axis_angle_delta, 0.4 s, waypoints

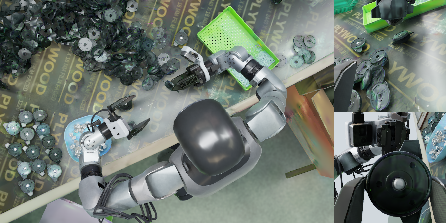R 202 -12 140, 3 99 12, 34 10 -94, 45. L 194 106 136, 6 -98 -20, -95 1 -31, 77. Camera 83 85 1195, 6 -4 -100, -51 -86 1

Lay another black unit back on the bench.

right position: -0.9 -1.0 -2.2; rotation: -0.65 -0.68 0.33 34.1; gripper: 3.3
left position: -1.2 3.7 -3.3; rotation: 0.82 -0.23 -0.52 34.8; gripper: 6.0
